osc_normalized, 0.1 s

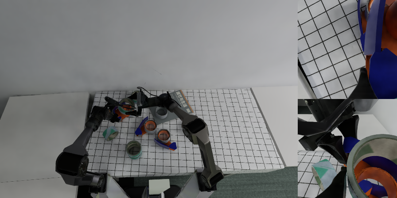R 389 138 204, 1 97 -25, 100 0 4, 91. L 347 238 164, 39 -3 -92, -46 -87 -17, 43. Camera -95 20 1066, 52 -1 -85, -1 -100 0

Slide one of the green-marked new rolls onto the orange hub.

[0.001, 0.000, -0.015, -0.003, 0.013, -0.003, -0.02, 0.000, 0.000, 0.000, 0.000, 0.000, 0.000, 1.00]
